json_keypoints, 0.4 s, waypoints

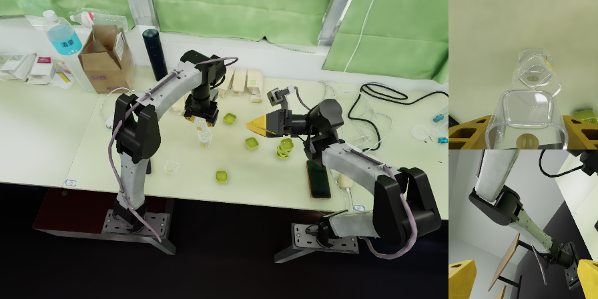R 226 -39 293, -11 99 7, 47 12 -88, 79. L 333 123 132, -6 3 -100, -23 -97 -1, 46. Camera -161 25 852, 48 1 -88, 7 -100 2
{"right": {"points": [239.9, -158.1, 283.9, 203.3, -45.0, 336.0, 249.4, -33.4, 249.3]}, "left": {"points": [339.7, 119.6, 251.6, 325.6, 90.6, 131.4, 340.6, 154.9, 132.3]}}

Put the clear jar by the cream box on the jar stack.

{"right": {"points": [240.1, -158.0, 283.8, 203.1, -45.0, 335.7, 249.1, -33.3, 249.2]}, "left": {"points": [332.8, 117.1, 252.3, 323.4, 91.6, 132.2, 337.6, 145.1, 132.4]}}
